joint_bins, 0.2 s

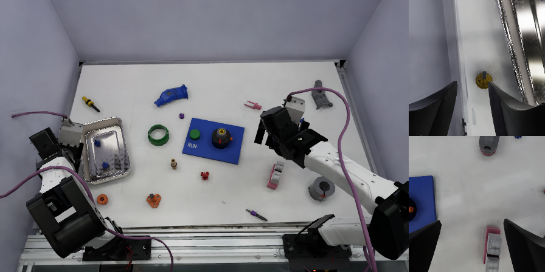R joints 32 74 54 -32 33 39, 307 -196 144, 71 -18 -68, -29 -96 -5, 86. L joints 35 77 39 -11 4 43, 263 506 63, 55 30 -77, -3 -92 -39, 43. Camera -155 47 969, 50 -1 -87, -1 -100 1

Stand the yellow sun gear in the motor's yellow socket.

128 128 128 128 128 128 255 129 132 124 134 130 129 127
